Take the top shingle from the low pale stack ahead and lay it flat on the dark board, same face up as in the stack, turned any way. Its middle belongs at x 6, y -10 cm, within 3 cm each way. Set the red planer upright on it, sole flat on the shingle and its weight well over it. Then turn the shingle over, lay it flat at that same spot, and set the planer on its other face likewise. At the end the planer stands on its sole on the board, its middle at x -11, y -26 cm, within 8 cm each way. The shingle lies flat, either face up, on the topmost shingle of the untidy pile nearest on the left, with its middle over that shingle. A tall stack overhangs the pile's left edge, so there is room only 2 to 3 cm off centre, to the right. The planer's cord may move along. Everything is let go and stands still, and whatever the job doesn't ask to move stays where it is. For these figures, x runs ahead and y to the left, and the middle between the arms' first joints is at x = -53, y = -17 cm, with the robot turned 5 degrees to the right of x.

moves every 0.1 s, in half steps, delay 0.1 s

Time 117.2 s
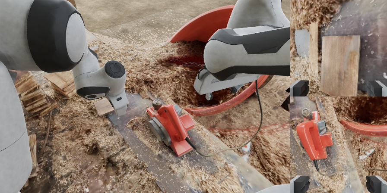C546 R555608354500600500595500530076e572516243 L452660399476590537547544423078e447529312

L495488472
L496488473
L495488474
L498488480
L498490486
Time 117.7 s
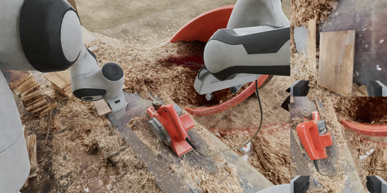C546 R555608354500600500595500530076e572516243 L451659396476590537547544423078e446528310

L499490490
L500492492
L502492493
L502492493
L500492494
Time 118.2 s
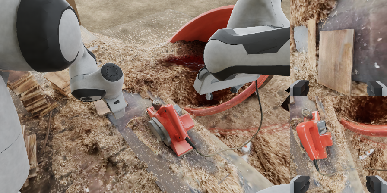C546 R555608354500600500595500530076e572516243 L450659395476590537547544423078e446527310

L500494494
L500496497
hold
hold
hold
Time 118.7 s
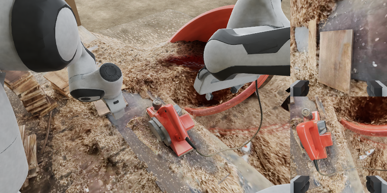C546 R555608354500600500595500530076e572516243 L450657394477590538547544423078e446527309

hold
L498518513
L497534523
L495546530
L495556538
L496556537
L499554534
L499546531
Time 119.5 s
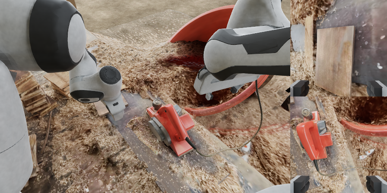C546 R555608354500600500595500530076e572516243 L449663395477590537547543423078e447530313

L501540530
L498532532
L495528535
L492522541
L489520544
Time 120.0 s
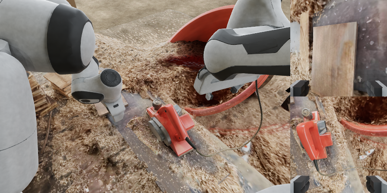C546 R555608354500600500595500530076e572516243 L448667398477590537547544423078e449533317

L488518545
L483518546
L483518543
L483518541
L491518534
